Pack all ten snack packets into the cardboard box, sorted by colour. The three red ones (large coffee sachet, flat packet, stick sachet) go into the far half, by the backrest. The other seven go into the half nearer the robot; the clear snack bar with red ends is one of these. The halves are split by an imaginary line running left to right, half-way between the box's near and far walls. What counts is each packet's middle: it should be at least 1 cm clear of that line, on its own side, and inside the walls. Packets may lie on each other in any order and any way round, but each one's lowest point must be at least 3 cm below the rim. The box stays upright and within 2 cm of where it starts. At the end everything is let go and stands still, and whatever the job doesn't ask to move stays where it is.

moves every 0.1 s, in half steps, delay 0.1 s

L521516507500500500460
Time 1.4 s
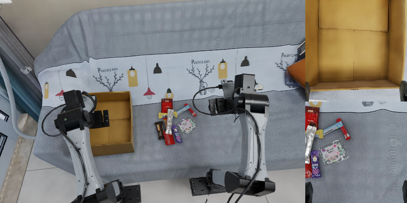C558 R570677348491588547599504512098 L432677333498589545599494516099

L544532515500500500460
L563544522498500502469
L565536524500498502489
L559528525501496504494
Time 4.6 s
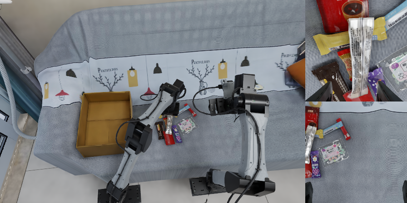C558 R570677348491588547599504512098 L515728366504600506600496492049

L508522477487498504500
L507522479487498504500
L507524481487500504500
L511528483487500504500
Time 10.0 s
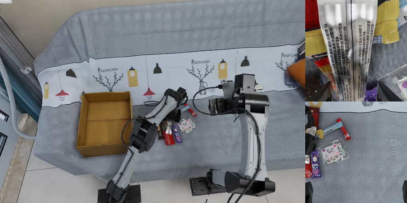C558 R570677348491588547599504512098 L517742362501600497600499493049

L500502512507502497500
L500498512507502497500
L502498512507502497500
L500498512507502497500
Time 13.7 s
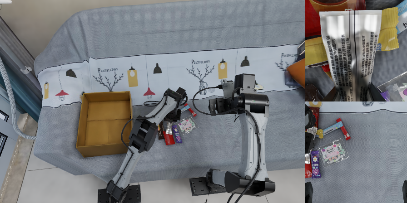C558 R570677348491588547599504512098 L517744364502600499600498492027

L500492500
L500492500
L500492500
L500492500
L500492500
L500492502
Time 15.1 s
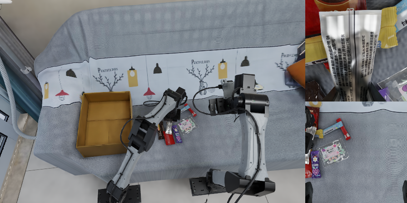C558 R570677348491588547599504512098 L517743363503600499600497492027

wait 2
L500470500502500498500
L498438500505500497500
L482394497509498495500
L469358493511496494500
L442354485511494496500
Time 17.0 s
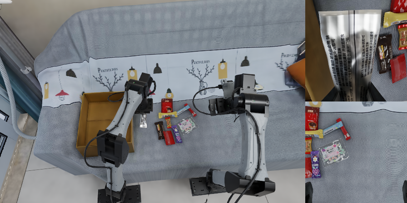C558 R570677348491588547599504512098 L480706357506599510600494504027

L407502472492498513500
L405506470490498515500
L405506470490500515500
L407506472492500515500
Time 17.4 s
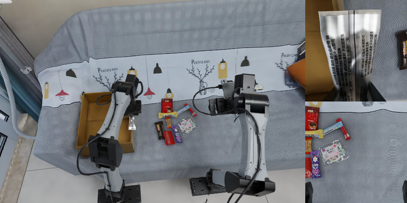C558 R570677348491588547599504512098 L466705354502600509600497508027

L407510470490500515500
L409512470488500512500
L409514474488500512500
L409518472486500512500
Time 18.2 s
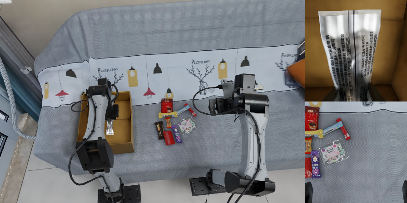C558 R570677348491588547599504512098 L437707348495600503599505514027

L417548471479502507500
L424560479481502507500
L428572483481502505500
L439586489481502503500
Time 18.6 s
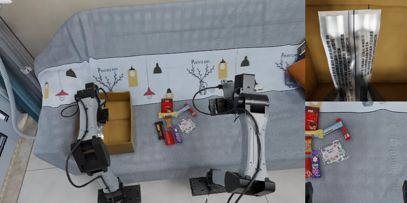C558 R570677348491588547599504512098 L425711343493600497598507517027

L449592492483504504500
L462582498486504502500
L472574500488504502500
L477566505490504502500
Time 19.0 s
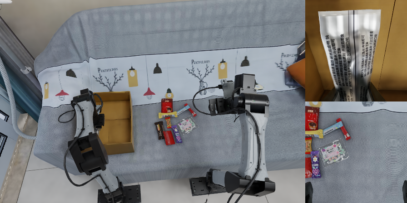C558 R570677348491588547599504512098 L419720341493600493598508516027

L482564499488502502500
L482562497488502502500
L484552496488502502500
L486548496488502502500
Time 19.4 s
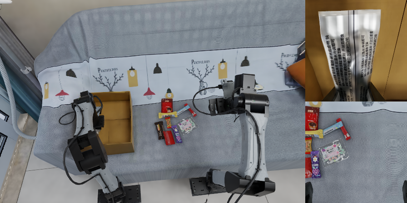C558 R570677348491588547599504512098 L417725342493599493598508515027

L488548496488500500500
L491552495486500500500
L491554491484500500500
L491554491486500500500
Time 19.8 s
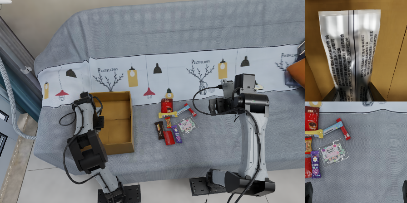C558 R570677348491588547599504512098 L416727342493599493598508515027

L493546491486500500500
L493540493486500500500
L493536493488500500500
L493534493488500500500
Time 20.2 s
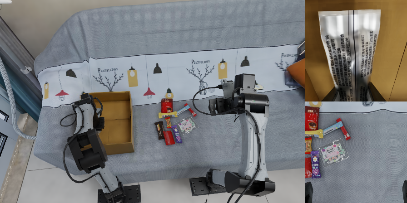C558 R570677348491588547599504512098 L416730342493599493598508515027

L493534493488500500500
L493532491486500500500
L495532491486500500500
L495532491486500500500
L495532491486500500500
L495532491486500500500
L495532491486500500500
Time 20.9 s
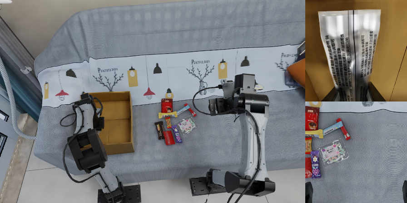C558 R570677348491588547599504512098 L416730342493599493598508515027

L495526491488500500500
L497514493492500501500
L497504495
hold
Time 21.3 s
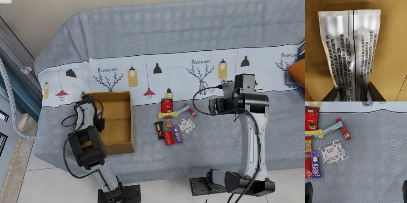C558 R570677348491588547599504512098 L416734341493599488598509515027

hold
hold
L498498498498500500520
L500494498498500500520
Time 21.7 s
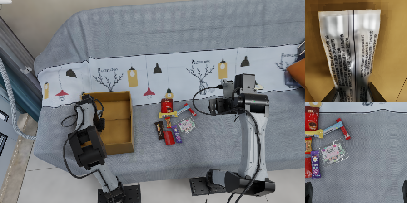C558 R570677348491588547599504512098 L415734341493599487598509515030

L504466501500500500512
L510440503502500500500
L531402511506500501500
L553378512508500501500
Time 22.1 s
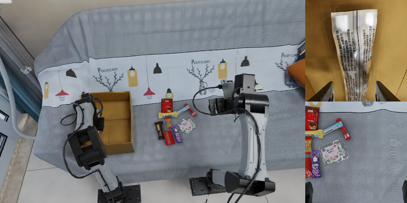C558 R570677348491588547599504512098 L415730342492599488598509515046

L573382509510500500500
L587390503510498498500
L589410497511496496500
L591424498513494494500
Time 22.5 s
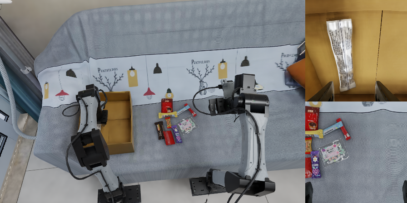C558 R570677348491588547599504512098 L423717347490599493599511512046

L595438500513492492500
L598440505518492491500
L600444509516492488500
L600448509516492488500
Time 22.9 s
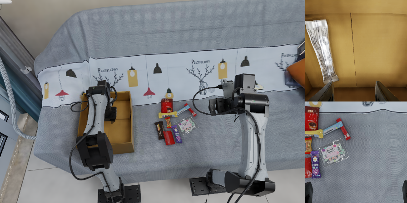C558 R570677348491588547599504512098 L435712349490599496599511512046

L602452509514490486500
L602458507512490486500
L602464507510490485500
L602472507508490485500
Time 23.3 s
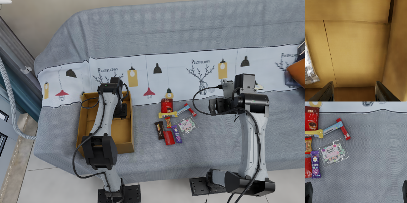C558 R570677348491588547599504512098 L449709352492600502599508513046

L602482507504490484500
L602492507502492484500
L602500509500492486500
L602504509500492486500
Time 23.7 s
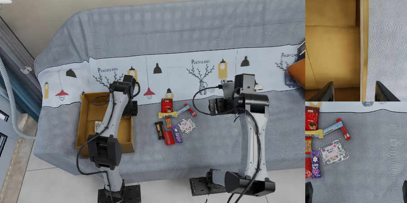C558 R570677348491588547599504512098 L463707354495600506599504513046

L601504513502492486500
L601506513502492484500
L601510515502492484500
L602512519502492486500
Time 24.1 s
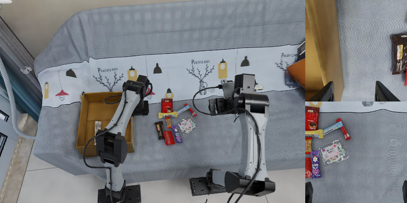C558 R570677348491588547599504512098 L476709356498600505599502514046

L604518524502492486500
L602520523502492486500
L598526519502492488500
L598528519502492488500
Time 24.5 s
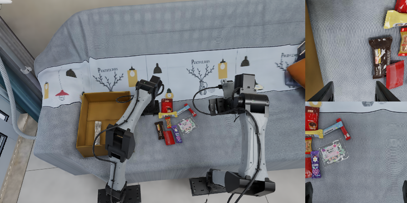C558 R570677348491588547599504512098 L489714358499600504599500515046

L598532521502492488500
L596536521500494488500
L592542520500494490500
L586544517500494490500
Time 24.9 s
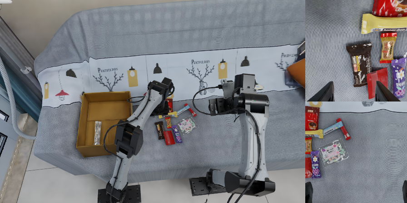C558 R570677348491588547599504512098 L501721361500600503599500516046

L567530510500494490500
L558526507500494490500
L551522508500494490500
L551524508501496492500
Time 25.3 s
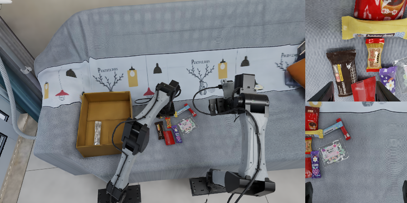C558 R570677348491588547599504512098 L508727363499600502599501517046

L550526505499498492500
L544524501499498492500
L538516504499498492500
L534514503501498492500
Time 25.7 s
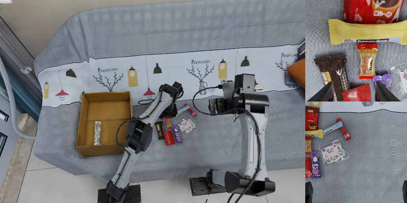C558 R570677348491588547599504512098 L511732364499600501599501517046

L534514501501498492500
L533516499499498492500
L533520497499498492500
L529520496497498493500
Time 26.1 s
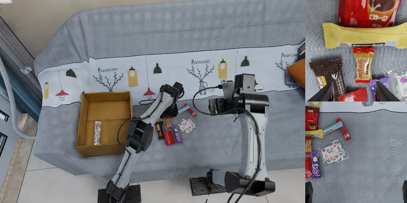C558 R570677348491588547599504512098 L512733365499600502598500517046

L527516494497498493500
L526514492497498493500
L526508492497498493500
L526508492497498493500
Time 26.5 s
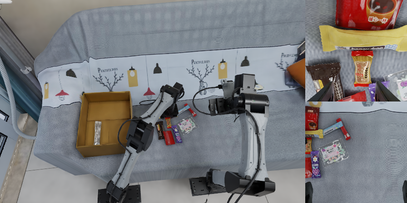C558 R570677348491588547599504512098 L512735365499600502598500518046

L524508489497498493500
L526506490497498493500
L524506489497500493500
L524506489497500493500
L524508491497500493500
L524508489497500493500
L524508489497500493500
L524506489497500493500
L524506489497500493500
L524508489497500493500
L524508489497500493500
L524508489497500493500
L522506489497500493500
L522508487497500493500
L520506489497500495500
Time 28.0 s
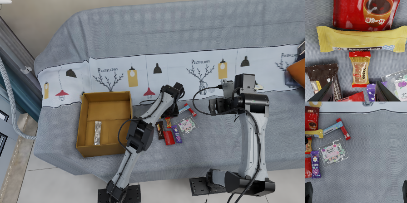C558 R570677348491588547599504512098 L513735365500600502598500518046

L516504490
L515502494
L515502494
L515502494
L515502494
L515502494
L513500496
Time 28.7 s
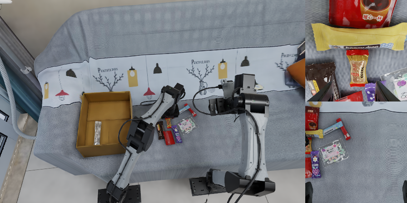C558 R570677348491588547599504512098 L514735364501600501598499517046

L509500497
L504498501
L502498502
L502498502
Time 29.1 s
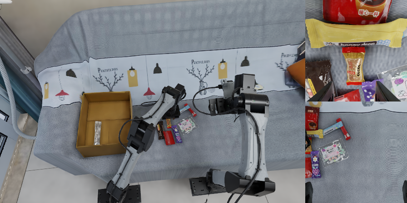C558 R570677348491588547599504512098 L515736364501600500598499518046

L502504502
L502510500500498498500
L502512500
L503516496
L503516496500496500500
L503516496
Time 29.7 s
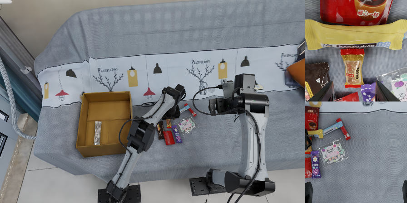C558 R570677348491588547599504512098 L516737364502600500598498518046

L503516494
L503516494500496500500
L503512496
L502512498
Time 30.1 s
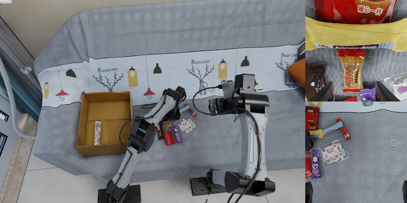C558 R570677348491588547599504512098 L516740363501600500598499520046

L500514498
L498516498
L500514498
L502514500
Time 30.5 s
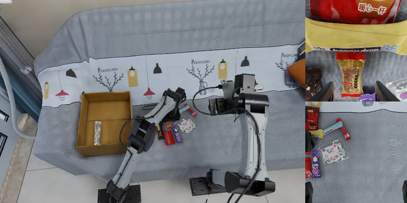C558 R570677348491588547599504512098 L516743363501600500598499521046

L500514500
L500514500
L500518498
L498516498
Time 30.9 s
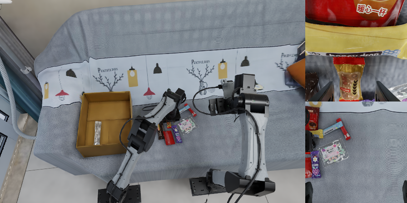C558 R570677348491588547599504512098 L516745363502600500598498521046

L500518498
L500518500
L498518500
L498522498
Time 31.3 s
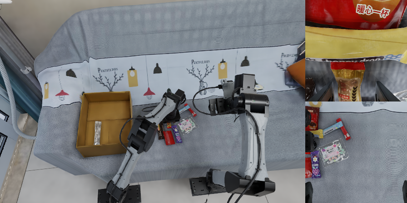C558 R570677348491588547599504512098 L517746363502600501598498521046

L499524496
L500500500
hold
L500498500
hold
L500498500500500500495
L500502500500500500495
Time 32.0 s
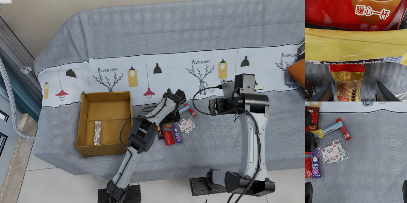C558 R570677348491588547599504512098 L517747363502600501598498521045

L500502500500500500494
L500502500500500500494
L500502500500500500494
L500502500500500500494
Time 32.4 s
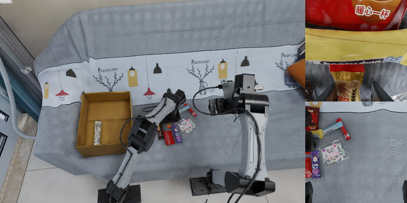C558 R570677348491588547599504512098 L517747363502600501598498521037

L500502500500500500494
L500502500500500500494
L500502500500500500494
L500502500500500500494
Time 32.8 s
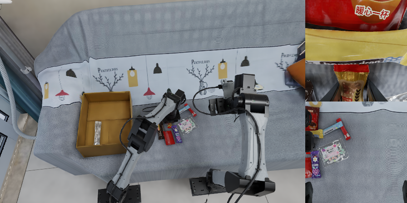C558 R570677348491588547599504512098 L517747363502600501598498521028

L500502500500500500494
L498502500500500500494
L498502498500500500494
L498502498500500500494
